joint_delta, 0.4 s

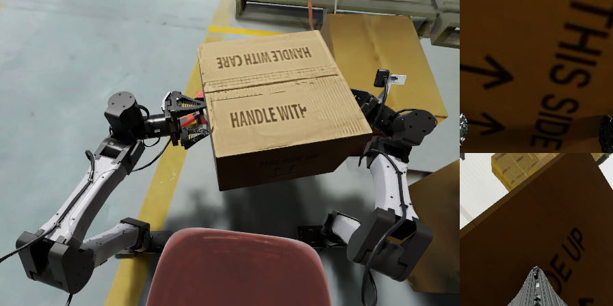R joints -25 64 44 50 -76 69, 305 -272 393, 62 78 12, 64 -42 -64, 0. L joints -18 64 54 5 63 -96, 243 73 371, 15 -99 -4, 18 -1 98, 94. Camera -120 11 881, 46 0 -89, -3 -100 -1

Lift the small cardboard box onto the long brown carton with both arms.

R465534599647459634500 L419569620537426486500
